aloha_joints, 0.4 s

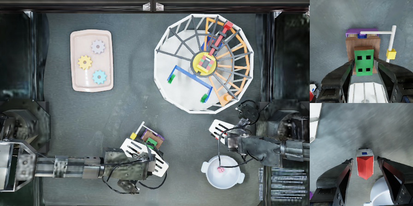R joints 3 -9 54 1 45 125, -22 -249 37, 0 -3 -100, -52 -85 2, 43. L joints -9 22 0 0 65 113, -62 15 85, 1 -4 -100, 54 84 -3, 34. Camera 113 0 897, -3 -1 -100, 0 -100 1
[-0.152, 0.386, 0.000, 0.008, 1.143, 1.979, 0.55, 0.052, -0.161, 0.947, 0.009, 0.792, 2.185, 0.69]

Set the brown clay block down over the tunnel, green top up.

[-0.155, 0.425, 0.007, 0.011, 1.119, 1.974, 0.37, 0.052, -0.161, 0.947, 0.009, 0.792, 2.185, 0.70]
